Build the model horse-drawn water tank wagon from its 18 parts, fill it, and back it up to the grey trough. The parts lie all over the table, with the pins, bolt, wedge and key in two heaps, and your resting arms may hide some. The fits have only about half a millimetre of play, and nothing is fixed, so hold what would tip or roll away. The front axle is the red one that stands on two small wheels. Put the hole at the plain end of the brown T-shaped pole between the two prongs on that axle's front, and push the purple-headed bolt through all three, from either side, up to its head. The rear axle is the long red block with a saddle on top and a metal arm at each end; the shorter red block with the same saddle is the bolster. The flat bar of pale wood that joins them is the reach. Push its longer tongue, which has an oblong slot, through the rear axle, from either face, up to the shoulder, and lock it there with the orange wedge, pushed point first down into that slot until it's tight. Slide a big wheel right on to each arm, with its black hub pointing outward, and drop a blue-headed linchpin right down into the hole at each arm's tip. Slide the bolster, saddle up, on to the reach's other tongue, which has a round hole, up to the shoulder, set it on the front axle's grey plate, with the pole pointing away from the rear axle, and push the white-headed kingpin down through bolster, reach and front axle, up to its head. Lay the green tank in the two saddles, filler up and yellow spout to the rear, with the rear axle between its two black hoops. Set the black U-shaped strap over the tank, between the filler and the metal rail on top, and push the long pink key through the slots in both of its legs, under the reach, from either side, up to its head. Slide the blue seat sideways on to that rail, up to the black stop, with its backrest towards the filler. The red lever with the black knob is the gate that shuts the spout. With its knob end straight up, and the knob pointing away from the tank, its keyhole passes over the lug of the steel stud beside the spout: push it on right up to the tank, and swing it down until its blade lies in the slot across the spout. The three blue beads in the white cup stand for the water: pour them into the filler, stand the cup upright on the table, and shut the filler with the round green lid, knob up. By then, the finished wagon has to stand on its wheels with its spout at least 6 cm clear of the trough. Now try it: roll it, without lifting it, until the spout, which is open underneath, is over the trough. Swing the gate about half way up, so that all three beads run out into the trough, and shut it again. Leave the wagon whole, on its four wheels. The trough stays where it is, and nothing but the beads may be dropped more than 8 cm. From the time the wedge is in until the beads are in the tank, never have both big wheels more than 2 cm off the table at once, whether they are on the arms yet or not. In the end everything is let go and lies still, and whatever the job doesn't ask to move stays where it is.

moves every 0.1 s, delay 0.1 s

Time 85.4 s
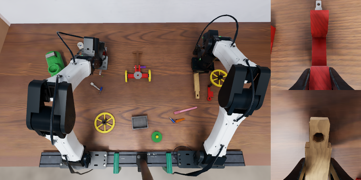C571 R578691343497600503600503493024 L450678355501586552599506489020

L529456487499526502490
L531453490501528501490
L531455488502529500490
L532458487502529500490
L531462484502530499490
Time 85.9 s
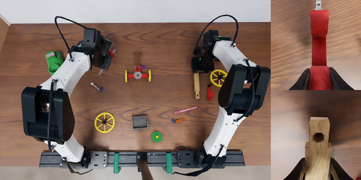C571 R578691343497600503600503493024 L457669349510591541592507462020

L531463483502530498490
L530465482503530497490
L531466481503530496490
L531469479503531496490
L530471478503531495490
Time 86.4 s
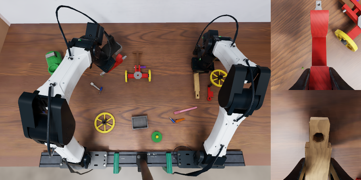C571 R578691343497600503600503493024 L466662342520594528574504433020

L530474477503531494490
L529475477503530493490
L529477476503530492490
L529479475504530491490
L529482473504530490490
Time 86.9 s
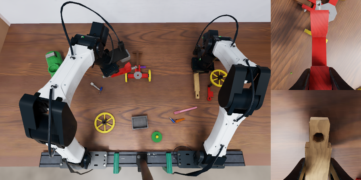C571 R578691343497600503600503493024 L474659334530594514546499411020

L529484472503530489490
L527488469503530488490
L526491469503529487490
L524495468502527487490
L522498467501525488490
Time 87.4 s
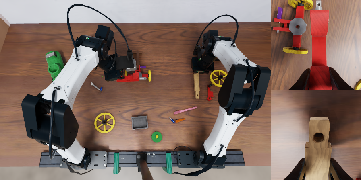C571 R578691343497600503600503493024 L483658326541591502510498401020

L519499470500521489490
L517498473500517490490
L514498477500514490490
L512498478499511491490
L511497480499510491490
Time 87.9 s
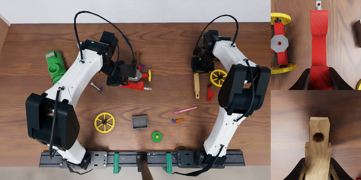C571 R578691343497600503600503493024 L487661320546589493490498401020

L511497481499509492490
L511497482499508492490
L511498482499507492490
L510499482498507492490
L510499481498507492490
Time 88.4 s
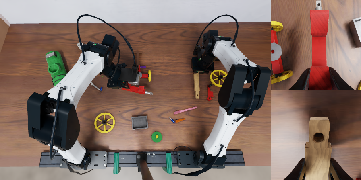C571 R578691343497600503600503493024 L489662317547588490482498402020

L510498482499507492490
L510500482498507492490
L511499483499507492490
L511500484499506491490
L511502484499506491490
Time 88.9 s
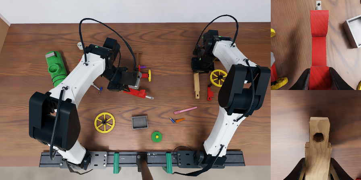C571 R578691343497600503600503493024 L490665314549586485474498403020

L510502484499506492490
R486497504500502500490 L510501485499506492490
R472493508500505500490 L510502485498506492490
R461490512500507500490 L510503486498505492490
R455490513501508500490 L509504486498505492490
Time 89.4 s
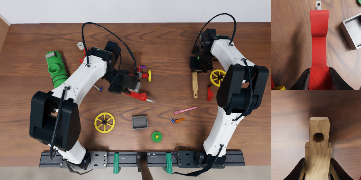C571 R572689345498600502600503491024 L491667312551585483469500405020

R456491510501510500490 L509506485497505493490
R458492508500512500490 L509507485497505493490
R458491506500512501490 L509507486497504493490
R457492505500512501490 L508506487496503494490
R457491503500512501490 L507506487496503494490
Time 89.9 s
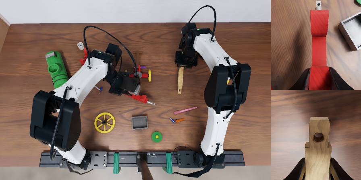C571 R554685347498600503598503483024 L492668311552584482464502407020

R456491501500512501490 L507505488496502494490
R456492499500512501490 L507505488496501494490
R459493498500511501490 L507504488495501495490
R470496499500509501490 L507503488495501495490
R475496498500508500490 L507502489495501495490
